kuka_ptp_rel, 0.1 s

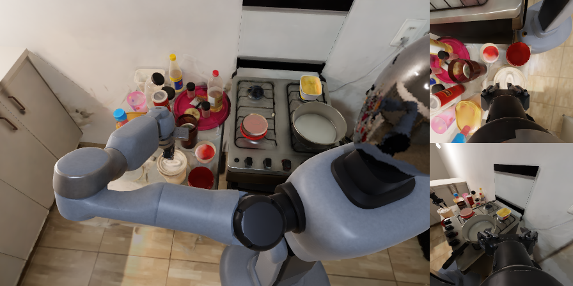R joints -142 47 111 122 54 -32 -49, 303 -458 383, 75 31 -59, 39 -92 1, 102. L joints 138 26 -71 -102 -10 13 50, 449 331 154, 14 -6 -99, -92 36 -15, 27. Camera -106 342 1113, 49 -18 -85, -33 -94 0

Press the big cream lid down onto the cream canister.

L: PTP_REL {A1 -0.02, A2 -0.04, A3 0.02, A4 -0.09, A5 0.03, A6 0.06, A7 0.01}
L: GRIP(27.5)
